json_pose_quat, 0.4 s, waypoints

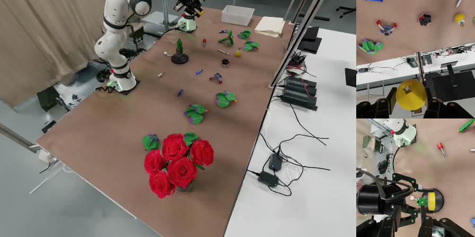R 362 -13 495, -51 29 -81, 85 2 -53, 36. L 344 2 390, 85 -2 -53, 12 98 16, 48. Camera 859 -1159 866, -32 51 -80, 86 50 -3
{"right": {"position": [0.362, -0.013, 0.495], "rotation": [0.298, -0.693, -0.650, 0.091], "gripper": 0.036}, "left": {"position": [0.344, 0.002, 0.390], "rotation": [0.486, 0.090, 0.869, 0.040], "gripper": 0.048}}

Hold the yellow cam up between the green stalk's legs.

{"right": {"position": [0.352, -0.010, 0.491], "rotation": [0.309, -0.697, -0.641, 0.088]}, "left": {"position": [0.306, 0.009, 0.432], "rotation": [0.480, 0.025, 0.877, 0.019], "gripper": 0.007}}
